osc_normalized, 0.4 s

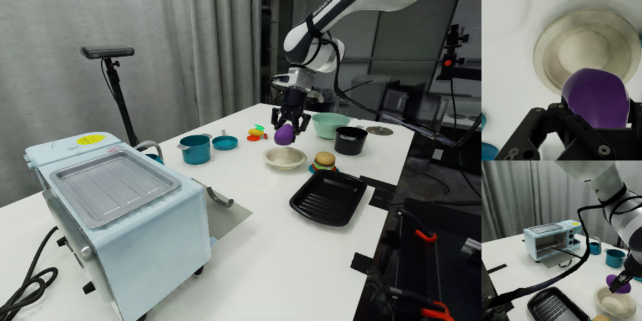R 582 -233 104, 6 35 -94, -98 17 0, 60. Camera 289 507 431, 48 -74 -46, -85 -53 -3

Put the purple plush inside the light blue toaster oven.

[-0.001, 0.004, 0.000, -0.002, -0.003, -0.002, 0.53]
